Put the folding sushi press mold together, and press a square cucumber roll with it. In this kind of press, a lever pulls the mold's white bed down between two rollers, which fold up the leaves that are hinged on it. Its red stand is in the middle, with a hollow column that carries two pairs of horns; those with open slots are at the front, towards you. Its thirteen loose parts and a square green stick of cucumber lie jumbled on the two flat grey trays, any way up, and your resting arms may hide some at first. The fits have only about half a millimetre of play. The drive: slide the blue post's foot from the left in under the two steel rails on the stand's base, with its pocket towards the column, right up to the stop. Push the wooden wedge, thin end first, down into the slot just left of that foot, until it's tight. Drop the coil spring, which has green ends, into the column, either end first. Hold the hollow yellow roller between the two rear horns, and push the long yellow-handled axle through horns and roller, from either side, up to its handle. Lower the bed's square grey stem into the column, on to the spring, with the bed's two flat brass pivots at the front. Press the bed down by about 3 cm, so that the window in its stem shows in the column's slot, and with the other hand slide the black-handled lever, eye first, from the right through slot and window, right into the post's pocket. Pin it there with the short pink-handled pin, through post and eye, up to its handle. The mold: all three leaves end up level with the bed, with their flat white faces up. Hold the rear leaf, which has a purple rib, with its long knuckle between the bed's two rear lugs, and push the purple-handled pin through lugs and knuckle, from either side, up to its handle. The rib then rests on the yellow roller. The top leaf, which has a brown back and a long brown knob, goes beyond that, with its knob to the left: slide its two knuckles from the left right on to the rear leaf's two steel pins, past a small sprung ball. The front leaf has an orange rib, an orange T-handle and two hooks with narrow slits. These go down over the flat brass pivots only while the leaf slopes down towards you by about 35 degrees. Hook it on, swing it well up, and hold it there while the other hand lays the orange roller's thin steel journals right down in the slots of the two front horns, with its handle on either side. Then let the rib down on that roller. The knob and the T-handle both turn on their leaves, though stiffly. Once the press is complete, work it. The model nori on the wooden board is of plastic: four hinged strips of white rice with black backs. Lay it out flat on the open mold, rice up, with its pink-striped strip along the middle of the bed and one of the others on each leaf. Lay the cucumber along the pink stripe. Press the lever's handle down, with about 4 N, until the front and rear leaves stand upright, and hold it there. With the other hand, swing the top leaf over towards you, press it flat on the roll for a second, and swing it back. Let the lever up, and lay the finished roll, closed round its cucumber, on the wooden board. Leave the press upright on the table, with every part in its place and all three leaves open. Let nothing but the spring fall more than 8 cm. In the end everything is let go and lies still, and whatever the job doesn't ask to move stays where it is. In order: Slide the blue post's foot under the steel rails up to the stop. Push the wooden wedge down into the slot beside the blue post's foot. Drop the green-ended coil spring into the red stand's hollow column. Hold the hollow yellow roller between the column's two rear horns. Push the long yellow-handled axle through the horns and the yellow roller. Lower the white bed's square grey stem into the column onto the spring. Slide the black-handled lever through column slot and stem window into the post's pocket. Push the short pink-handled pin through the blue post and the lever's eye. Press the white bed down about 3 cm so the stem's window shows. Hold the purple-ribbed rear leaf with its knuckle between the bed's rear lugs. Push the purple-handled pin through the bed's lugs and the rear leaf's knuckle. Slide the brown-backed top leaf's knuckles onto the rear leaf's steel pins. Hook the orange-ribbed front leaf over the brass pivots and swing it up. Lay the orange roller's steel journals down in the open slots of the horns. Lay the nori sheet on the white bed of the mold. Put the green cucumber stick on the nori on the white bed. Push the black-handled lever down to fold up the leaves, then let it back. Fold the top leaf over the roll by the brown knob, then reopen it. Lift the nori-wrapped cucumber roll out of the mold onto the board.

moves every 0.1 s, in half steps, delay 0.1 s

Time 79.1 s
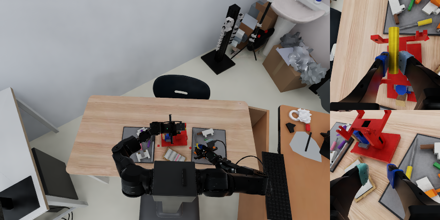C562 R544775337447552568585532541024e595711276 L520768361565572524504528404013e446725313

R502534511480514477500 L483522553495492528490
R501532509480514477500 L483530543497494524490
R505536507479514476500 L487538523497494514490
R503536508480512477500e481536508 L493538507
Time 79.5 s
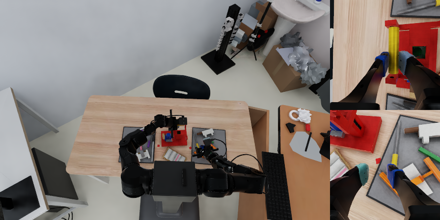C562 R548783338467570563594520527024e593714277 L517773370550583524504526403013e454723319

R505538507480512477500e478538510 L496524501
R510534510483514478500 L497512499
R507526507487510485500 L499504498
R501518512494506492500
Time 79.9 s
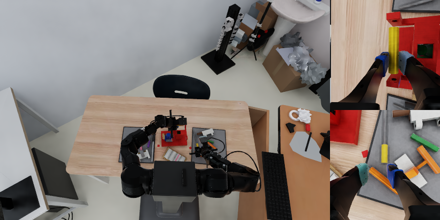C562 R549790339485583554598507516024e590720280 L517776371549584525504526404013e455723319

R500520507495504493500
R499520506497502495500
R499518506497502495500
R499516506495502496500
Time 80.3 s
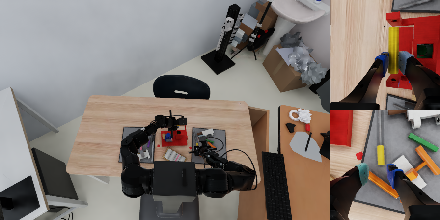C562 R550794341490585552599503513024e588723282 L517776371549584525504526404013e455723319

R497514507495502496500
R499514506
R498512504499500498500e488516496
R497506502e491512494
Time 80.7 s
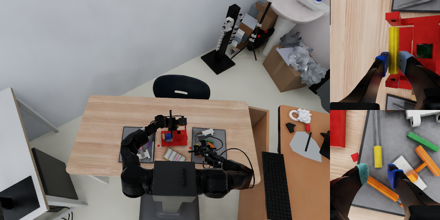C562 R551796342494586551599500512024e586724283 L517776371549584525504526403013e455723319

R494504499
R495504496
R495504496
R495502496
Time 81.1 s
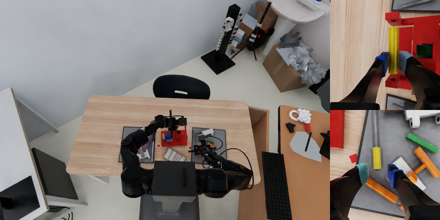C562 R551796342494586550599500512024e585725283 L517776371549584525504526403013e455723319

hold
hold
hold
R495516511500496500500
R492530520500492500500
